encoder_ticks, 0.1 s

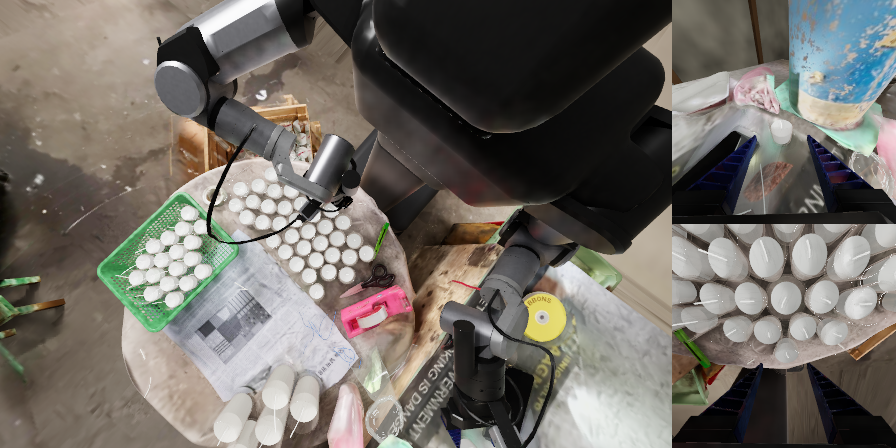R joints -66 -48 91 -132 -54 77 18, 158 -115 85, 0 0 -100, -5 -100 0, 66. L joints 4 21 6 -126 -35 67 35, 396 495 269, 66 70 -26, 73 -68 0, 74. Camera 277 -3 869, -7 -6 -100, -65 76 0
1292,1501,3088,545,1434,2920,2251,66,2095,2284,2114,610,1653,2809,2442,74

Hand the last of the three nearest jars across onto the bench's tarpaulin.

1313,1514,3107,580,1459,2902,2240,66,2095,2284,2114,610,1653,2809,2442,75
